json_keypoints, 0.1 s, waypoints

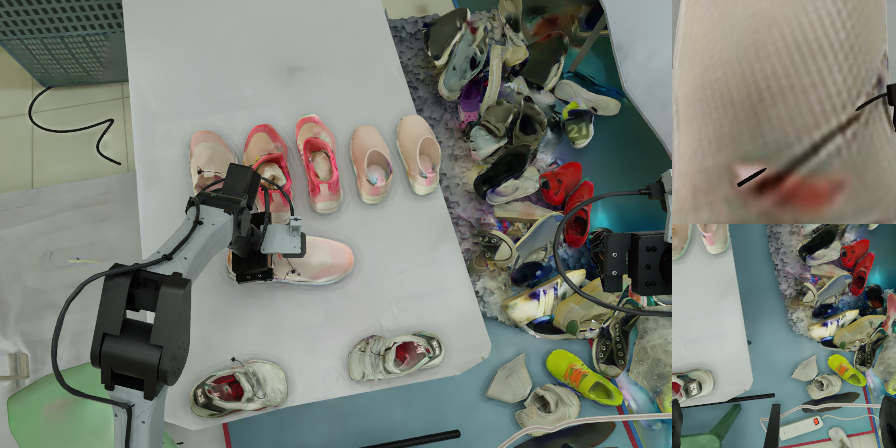R 276 -352 419, 47 0 -88, -1 -100 -1, 98. L 417 141 61, -1 -25 -97, -100 0 1, 81. Camera 98 32 1052, 35 -3 -93, -7 -100 0
{"right": {"points": [220.1, -352.5, 525.3, 276.7, -293.1, 419.6, 275.8, -411.3, 418.8]}, "left": {"points": [418.2, 170.8, 177.0, 366.6, 141.2, 61.1, 467.8, 141.6, 60.2]}}

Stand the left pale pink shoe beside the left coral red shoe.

{"right": {"points": [220.1, -352.5, 525.4, 276.8, -293.1, 419.8, 275.9, -411.3, 419.0]}, "left": {"points": [417.4, 172.9, 181.2, 368.0, 143.0, 65.8, 462.9, 143.5, 64.0]}}
